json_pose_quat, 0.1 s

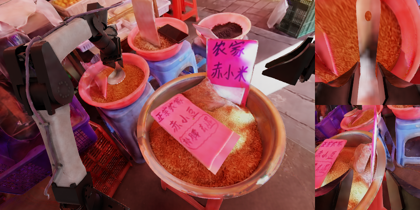R 525 -58 661, 10 99 2, 92 -9 -37, 56. L 483 491 604, 43 22 -87, 46 -89 0, 28. Camera 67 -2 1057, 47 41 -78, 42 -88 -20
{"right": {"position": [0.525, -0.058, 0.661], "rotation": [0.569, -0.600, -0.364, -0.429], "gripper": 0.056}, "left": {"position": [0.483, 0.491, 0.604], "rotation": [0.058, -0.941, -0.228, -0.245], "gripper": 0.028}}

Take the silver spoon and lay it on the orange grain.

{"right": {"position": [0.528, -0.058, 0.659], "rotation": [0.574, -0.600, -0.363, -0.423], "gripper": 0.057}, "left": {"position": [0.489, 0.505, 0.559], "rotation": [0.053, -0.946, -0.252, -0.198], "gripper": 0.000}}
